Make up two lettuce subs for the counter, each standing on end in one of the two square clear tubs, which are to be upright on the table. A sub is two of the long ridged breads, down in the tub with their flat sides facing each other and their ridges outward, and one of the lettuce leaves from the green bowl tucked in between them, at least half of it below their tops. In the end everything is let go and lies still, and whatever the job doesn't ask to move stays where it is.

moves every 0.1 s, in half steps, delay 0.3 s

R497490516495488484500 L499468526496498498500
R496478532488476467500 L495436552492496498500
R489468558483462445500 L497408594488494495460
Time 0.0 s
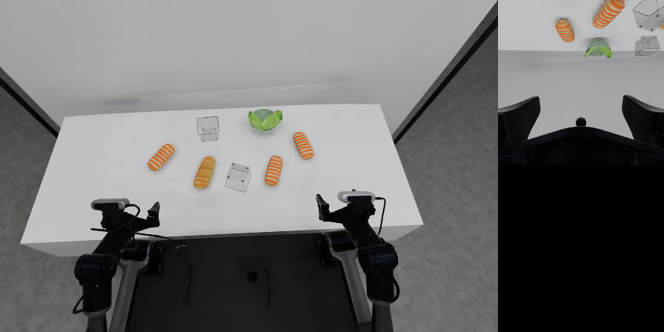C561 R566680326484547587401496485100 L422686320506554584400509501100

R484460575483452433500 L498394626490492496460
R469464591486444427500 L504410652490492496460
R459470598488438427500 L510426665490494496471
R447484603490436429500 L515454673490494496483
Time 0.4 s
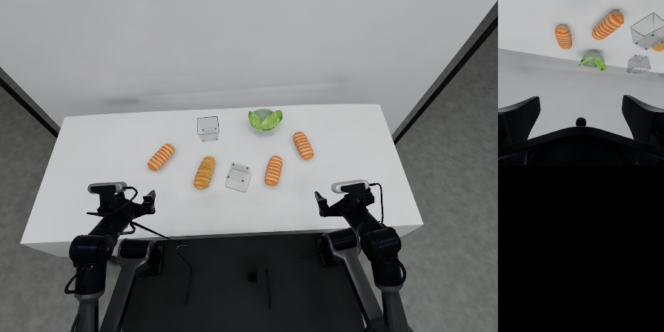C561 R563677334482563576409519463100 L421673334504562579401511497061

R437494605491436431500 L519474677490494498494
R425510604493432434500 L525498677492496496500
R415520602493430436500 L527514678492496498500
R403534595495428436500 L531534672492498498500
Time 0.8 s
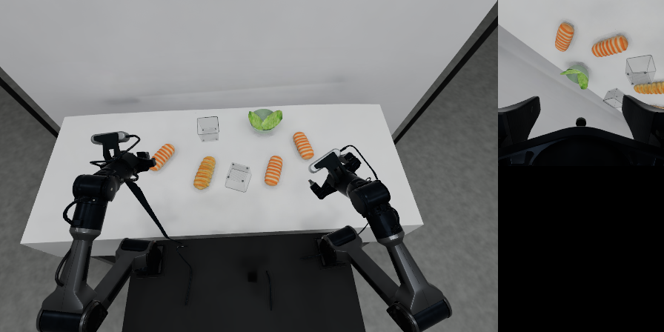C561 R554676349484576563441543432100 L423667362502568573401512493039

R395544591495428438500 L534548668492498498500
R388560581495426440500 L536564660494498498500
R384572574495426442500 L538578652494498498500
R381584562497424444500 L541592642496498498500
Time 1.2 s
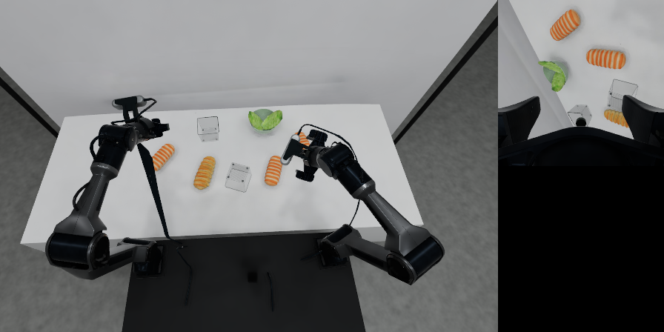C561 R541682363490585552484550415100 L427674387502574567401511490039

R379592552497422446500 L543602634496500500500
R380604538497424448500 L544614624496500500500
R382610530495424450500 L542622616496500498500
R387616516496426452500 L543630602496500498500
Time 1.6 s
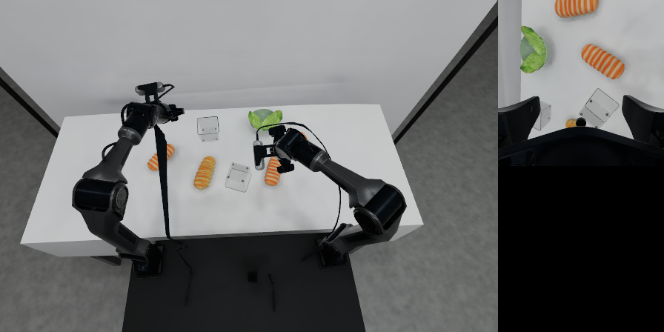C561 R522697372498590544535542416100 L432691410501578563401511488039

R392622507496424452500 L543636594496500498500
R404620497496430456500 L542632578496500498500
R414614492496434460500 L539628566496502498500
R434594491498446468500 L532604550
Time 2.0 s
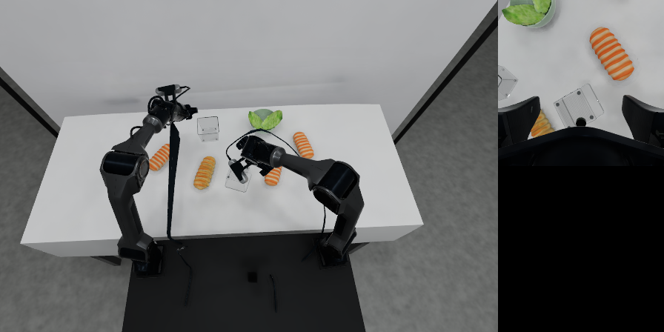C561 R504717375507591540575522438100 L438714426501581558401510488039

R448574491497456476500 L526580537500502498500
R468540496501474486500 L519540525
R482516503502486494500 L515510517
R490502505502494498500 L511492513
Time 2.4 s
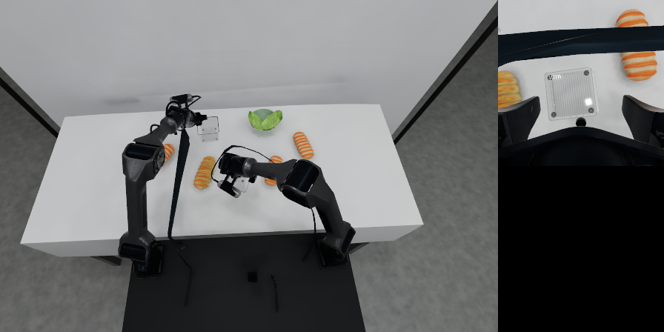C561 R493735372513591539593503464100 L442736434502584554401510488039

R494498508 L509488512506500498500
R494498506 L509488510
R496500506 L510490508
R496500504 L508492506
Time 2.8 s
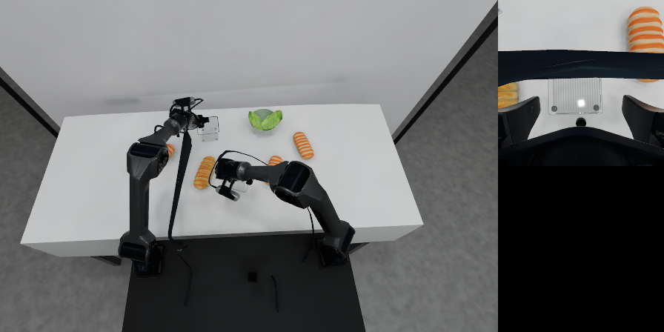C561 R491737372513591540595500468100 L443738435502584554401510488039

L504496504
hold
hold
hold
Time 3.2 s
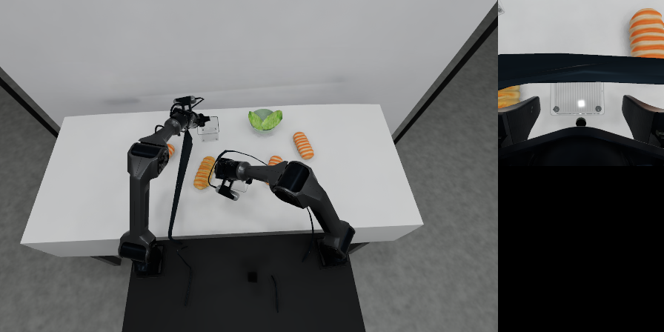C561 R490737372513591540595500469100 L444737436502583556401511488039

hold
R498532504 L498528506500498500500
R496564508 L493554514500496500500
R497574512 L495562518
R503566514 L495556518
R505544512 L495536516
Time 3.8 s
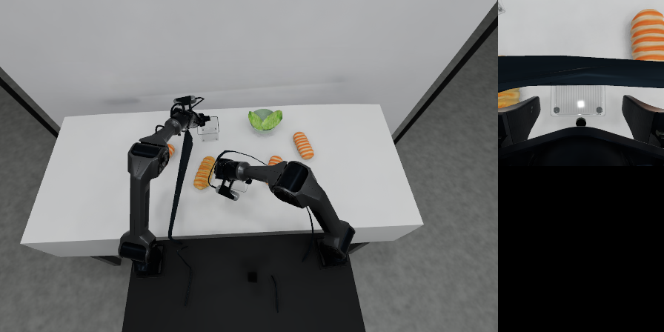C561 R490742373513591540596499471100 L444741437502583556401511487039

R509530512 L493520516
R509518510500504500476 L493510512500498500461
R510510506500504500475 L492504506500498500461
R510506504500504500486 L492502502500498500476
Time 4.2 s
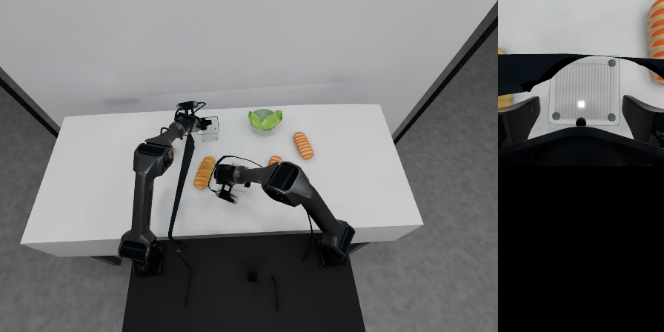C561 R489750374511591541596500473100 L445748439502583556401511487039

R508504504500504500491 L492502500500498500495
R510504504500504500491 L492502498
R510504504500504500491 L492502498
R510504504 L494502498
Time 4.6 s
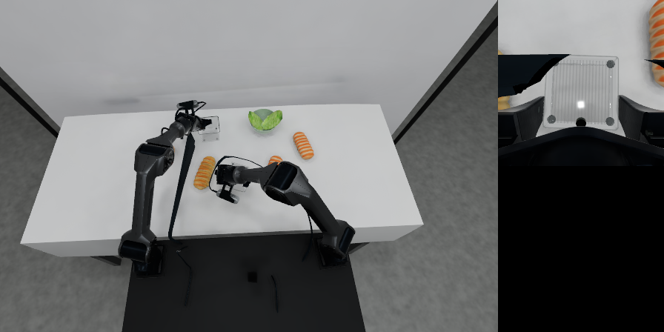C561 R489750374512591541596500473085 L444748440502583556402511486002

R508504502 L496504498
R508504500 L496502498
R506504498 L498502498
R504504498 L498502498
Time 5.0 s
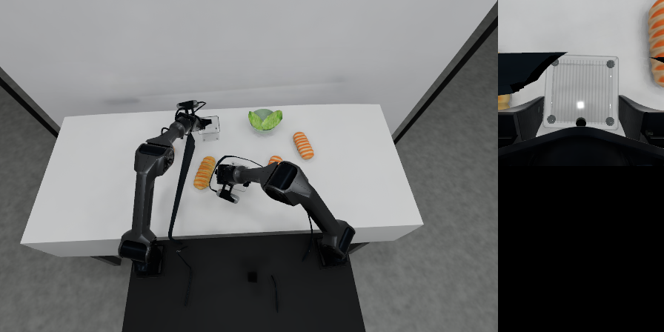C561 R489750375512590541596500472085 L444748440502583556402511486002

R504504498
R504504498 L500502498
R504504498
R504504498
R504504498
R504504498
R504502498
R502502498
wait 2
R503472510502506504490
R507442522503510510490
R519436565512530533490
R521432603521544555490
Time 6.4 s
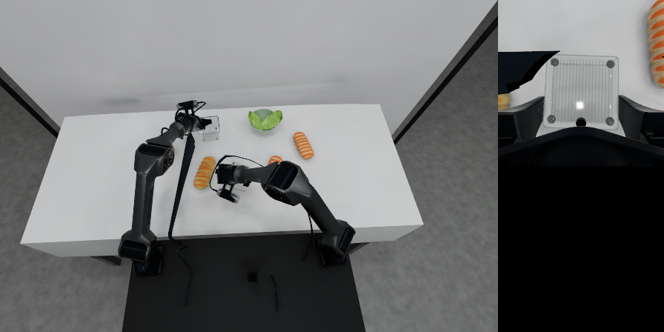C561 R490750375512590541596501471085 L444748440502582557402511486002

R524434623526556575490
R523432631528556581490
R530426620524554585490
R532420612522552587490
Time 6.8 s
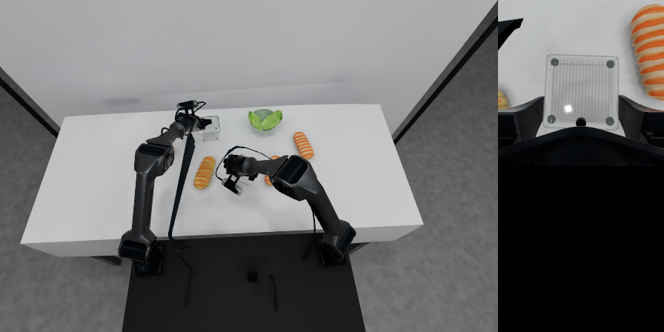C561 R499745390502589545581525447085 L444748440502582557402511486002

R537412596515550591490 L508474494
R540408584513546593490 L519448489498502500498
R545402566507544594490 L560450471498504500498
R547400554503542596490 L604452459500508498498
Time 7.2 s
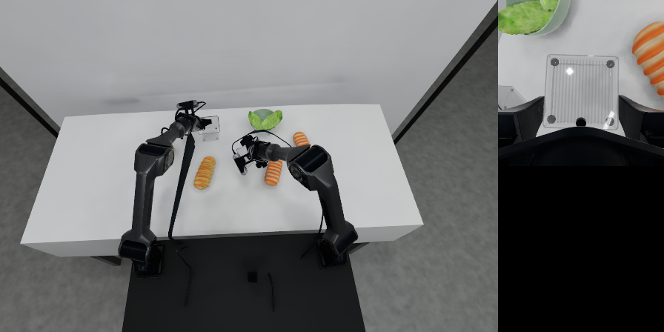C561 R508741404483583553546554430085 L444748440501583556402511486002

R546396532495538598490 L641462445504510496498
R545394518493532596490 L656474432504512496498
R544392498487528595490 L650478423504510496498
R545390486483524595490 L642476423506510494498
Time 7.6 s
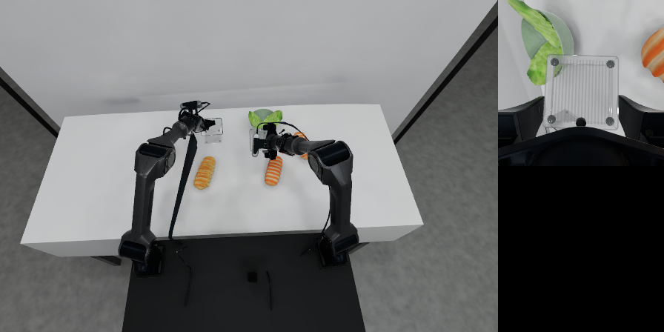C561 R521733412462571560495563422085 L455744433502585553401509489002

R539390474481518591490 L636472419506512494498
R536394466480514587490 L632470414508512492498
R524404465482508571490 L620478420508512490498
R516414469487504559490 L606484427508510490498
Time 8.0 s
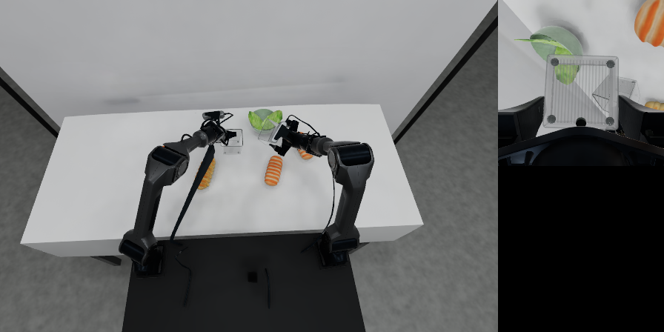C561 R533721409441553561448533421085 L479744416504586552400507497002

R501432482498498536490 L572504456506506490498
R492446494505496518490 L545518480506502492498
R486456503510494506490 L526518499504502492498
R486460505512496503490 L516520505502500494498
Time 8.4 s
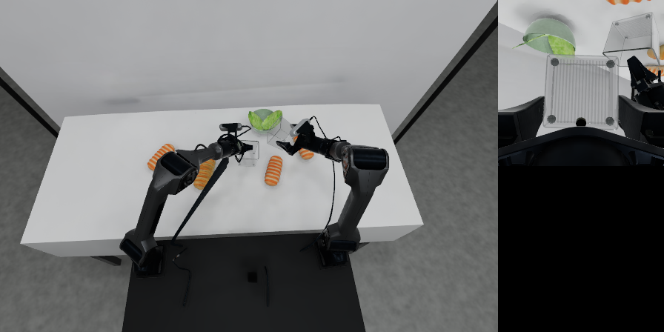C561 R538714404431541560437506423085 L492745405507585553400507502002

R488460507512496503490 L512512505502500494498
R488460507512496503490 L512506503
R488466507510496502490 L510504502500500496522
R490476507508496500490 L508504500500500496522
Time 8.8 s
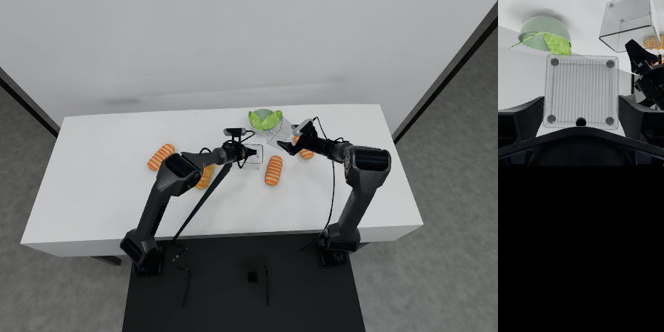C561 R537713403430540559437505422085 L494747404509583554400509503002

R494484508 L508502500500500496516
R496492504 L510500500
R498498502 L508500500
L506500500
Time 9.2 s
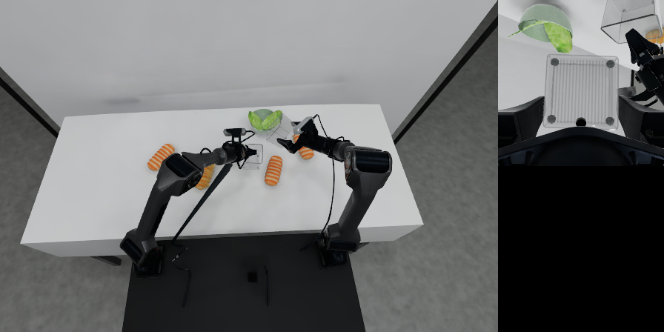C561 R537709404429537560438508422085 L494748405510583555401510503023

L504500500
L504498500
L504498500
hold
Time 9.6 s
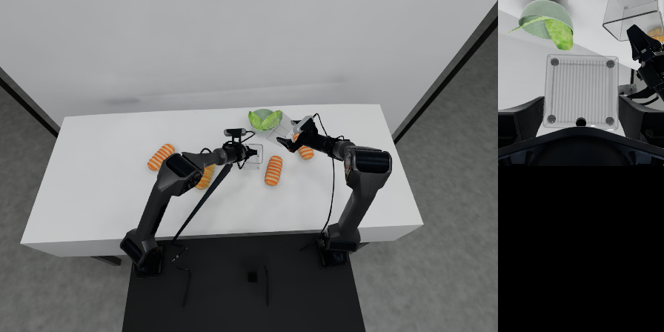C561 R536709405429537560438509422085 L495748405510583555401511502023

hold
L499466488
L495436476
L474420465492488498500
L454422460484476495500
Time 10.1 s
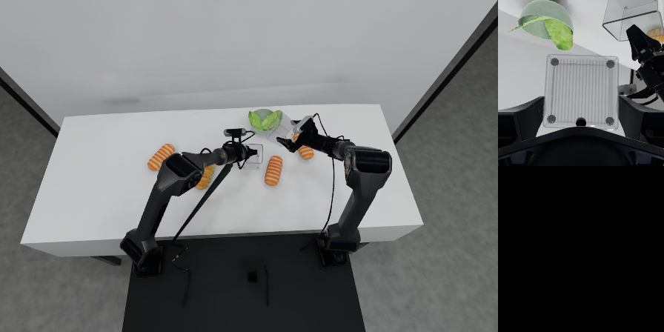C561 R536709405429537560439509422085 L495748404511583555401511502023

R480504493498496500490 L422458456469454488514
R461510486498490502490 L402492453457438482514
R437516475496484500490 L399510447449428477508
R423522468494480500490 L405512441445426473500
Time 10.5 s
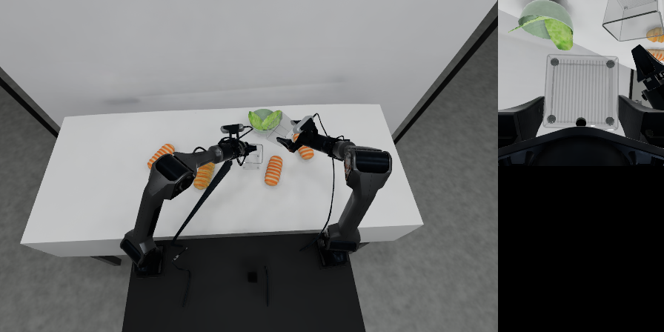C561 R535709404428537559440509421085 L490735398509587549402517487033

R416524460492478500490 L429502432443430469500
R412528456492478500490 L448494427444432465500
R414528450492476500490 L470482424442434459500
R415530448492476498490 L484474423442436455500
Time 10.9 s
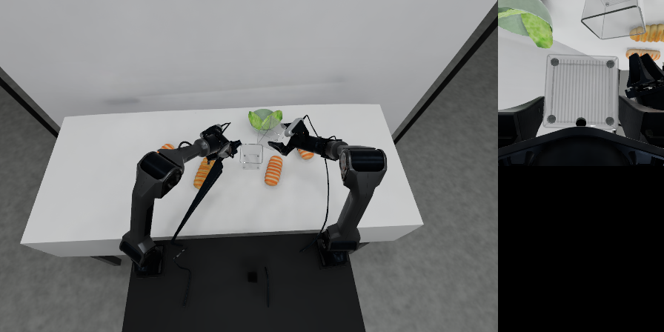C561 R524711399422538550449507415085 L476737392506595529417521448037

R423528446492478498490 L500458428442440451500
R427528446492480498490 L511446434445442447500
R438526451492482498490 L521434445449450445500
R448524455492486498490 L528426455453454444500
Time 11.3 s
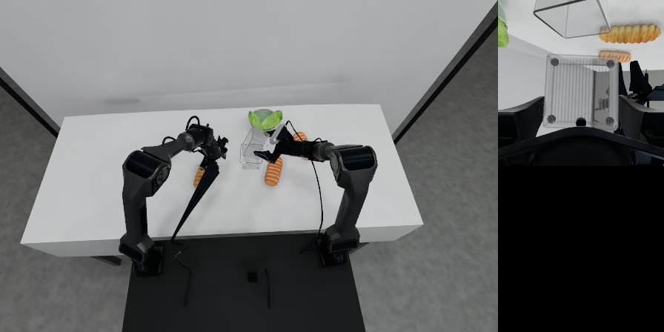C561 R507715389415540535464504407085 L473732381526596504452517414037

R462522466494490498490 L528430467462464450500
R469518470494492498490 L523436477470472456500
R485516483496496498490 L515458483481484473500
R494512494 L509476486491494486500
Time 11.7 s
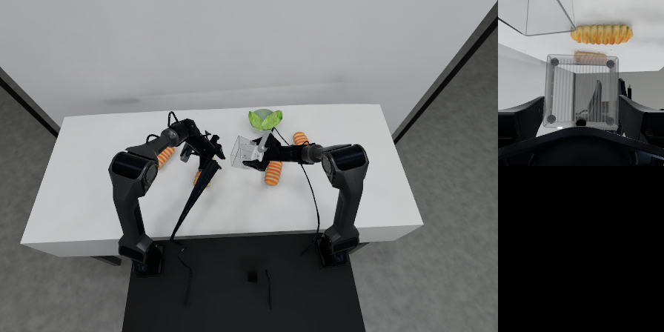C561 R499717382412541525473502404085 L476723376550586494477506403037

R502510500 L503488486494500494500
R504508502 L501492488
R504508502 L501494488
R504508502 L501494488
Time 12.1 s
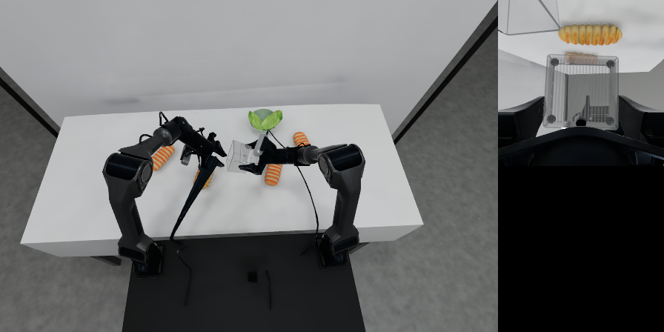C561 R496718380412542522476501403085 L478719376559580493485502401037

R504508502 L500494490
R504506502 L500496494
R504506502
R502504500
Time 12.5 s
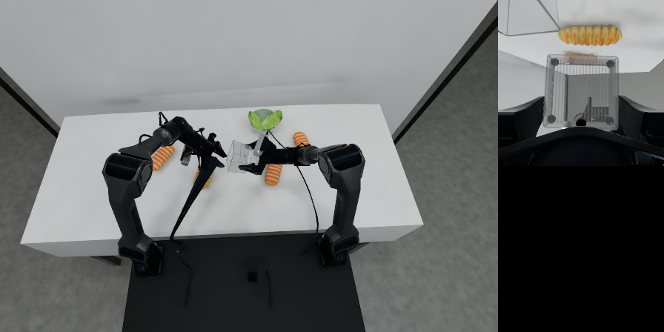C561 R496718380412542523475501403085 L478718374560579491485501401037

R502504500
hold
hold
hold
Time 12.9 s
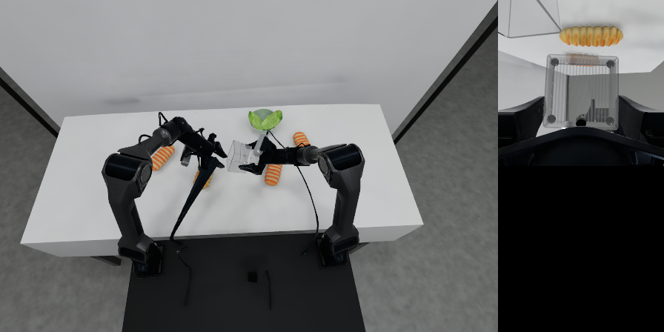C561 R497718381412542523475500403085 L479718374560579491484501401037

hold
L510524497498498502500
L520548491496498504500
L526556493
L530556496
L526542499
L520530501
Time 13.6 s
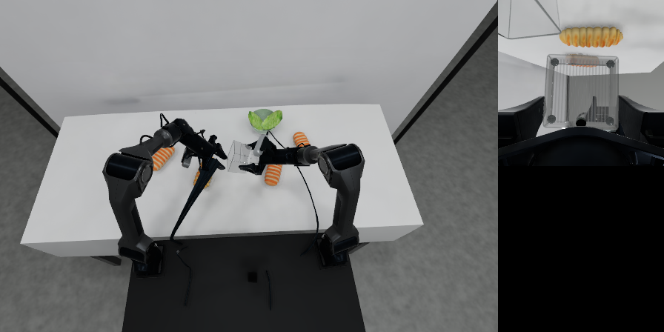C561 R497719380412542523475500403085 L480722373560579490485499401037

L512520501500500500463
L508516502500500500463
L504514502500500502477
L504512502
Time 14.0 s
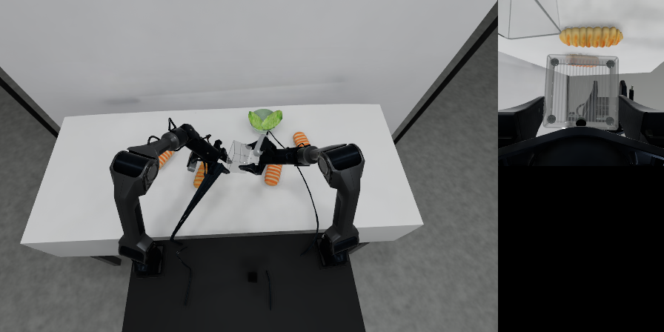C561 R497719381412542523475500403085 L484726372560579489485498401014

L502510504
L502510504
L502510504
L502508504
